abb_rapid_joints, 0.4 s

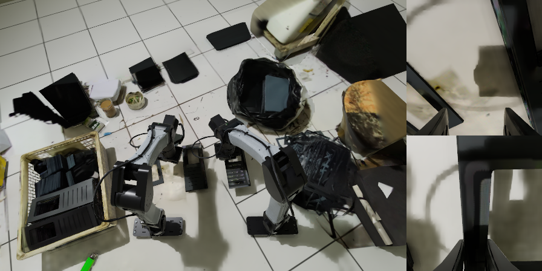R joints 32 104 76 -63 0 26, 274 -58 77, -2 -1 -100, 11 -99 1, 19. L joints -10 94 64 -63 -1 6, 265 184 77, -5 1 -100, -27 -96 0, 45. Camera -85 28 963, 47 1 -88, -1 -100 -2
T_ROB_R: MoveAbsJ [32.1,104.3,75.8,-62.8,-0.1,26.1], vmax, fine, tool0;
T_ROB_R: g_MoveTo 18.8;
T_ROB_L: MoveAbsJ [-10.5,94.1,64.0,-62.5,-0.5,5.5], vmax, fine, tool0;
T_ROB_L: g_MoveTo 44.9;

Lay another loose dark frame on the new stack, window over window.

T_ROB_R: MoveAbsJ [35.7,107.1,80.8,-63.9,0.0,29.8], vmax, fine, tool0;
T_ROB_R: g_MoveTo 5.4;
T_ROB_L: MoveAbsJ [-6.2,88.0,59.3,-62.4,0.1,-13.7], vmax, fine, tool0;
T_ROB_L: g_MoveTo 45.0;
